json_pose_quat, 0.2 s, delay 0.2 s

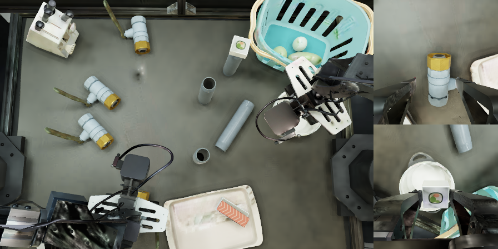R 154 -258 119, 2 1 -100, 83 55 2, 36. L -69 100 61, 7 0 -100, -16 -99 -1, 54. Camera 15 -5 734, 15 -2 -99, 1 -100 2
{"right": {"position": [0.154, -0.258, 0.119], "rotation": [0.005, 0.474, 0.881, 0.008], "gripper": 0.036}, "left": {"position": [-0.069, 0.100, 0.061], "rotation": [0.004, -0.996, 0.079, -0.036], "gripper": 0.054}}

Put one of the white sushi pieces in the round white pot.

{"right": {"position": [0.150, -0.284, 0.073], "rotation": [0.004, 0.419, 0.908, 0.006], "gripper": 0.000}, "left": {"gripper": 0.053}}
